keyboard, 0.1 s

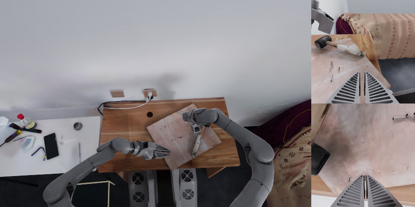R 193 1266 573, -12 90 42, -97 0 -26, 5. L 64 1211 308, 84 54 1, 2 0 -100, 10. Camera 1302, -1 88 47, 100 1 0

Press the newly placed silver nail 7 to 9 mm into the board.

R> r6 s1 z13
